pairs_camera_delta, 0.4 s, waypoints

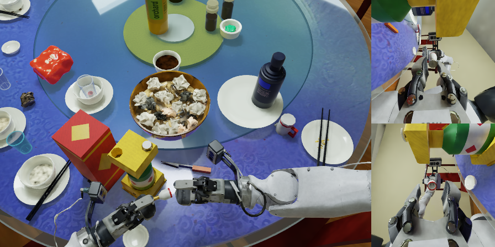R -20 161 720, -100 -5 2, 0 53 85, 52. L -85 184 705, 79 -52 32, 0 -52 -86, 22. Camera 900, 0 -52 -85

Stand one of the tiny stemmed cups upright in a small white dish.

R: position x=-13 y=+5 z=-3 rotation rx=+0.1 ry=-0.1 rz=-0.3 grip=+1 | L: position x=+0 y=+0 z=+0 rotation rx=+0.0 ry=-0.1 rz=+0.0 grip=-22
